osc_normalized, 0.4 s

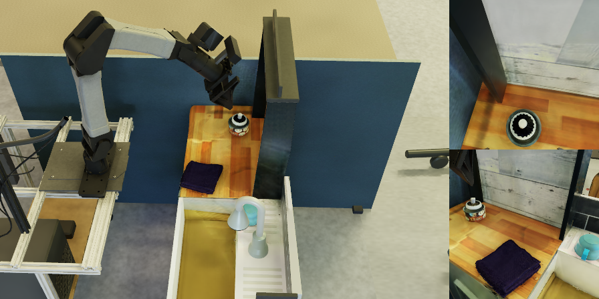R 355 198 229, 69 12 -71, 17 -99 0, 74. Camera 379 -948 1184, -2 70 -71, 100 3 0

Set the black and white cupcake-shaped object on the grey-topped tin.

[0.000, 0.000, 0.000, 0.000, 0.000, 0.000, -0.99]
